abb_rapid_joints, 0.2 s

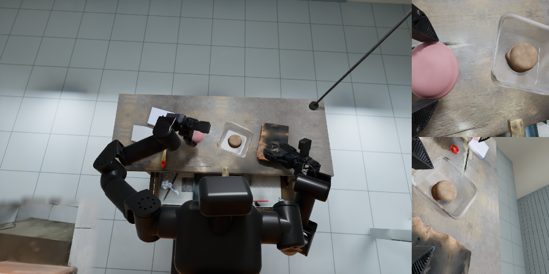R joints 11 -16 -28 -147 -3 86 64, 370 -255 158, 59 56 -57, 43 -83 -36, 103. L joints -54 48 -62 -124 -9 56 -76, 419 106 116, 6 -31 -95, -98 15 -11, 83. Camera 16 49 1312, 32 1 -95, 5 -100 1
T_ROB_R: MoveAbsJ [10.7,-16.2,-27.6,-147.1,-3.0,86.1,64.1], vmax, fine, tool0;
T_ROB_R: g_MoveTo 103.0;
T_ROB_L: MoveAbsJ [-54.4,48.4,-61.8,-123.6,-8.7,56.0,-75.8], vmax, fine, tool0;
T_ROB_L: g_MoveTo 82.7;

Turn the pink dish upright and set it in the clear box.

T_ROB_R: MoveAbsJ [6.4,-17.5,-25.3,-143.7,-6.0,89.0,66.9], vmax, fine, tool0;
T_ROB_L: MoveAbsJ [-46.1,51.7,-52.3,-124.8,-0.9,47.1,-69.2], vmax, fine, tool0;
T_ROB_L: g_MoveTo 66.1;
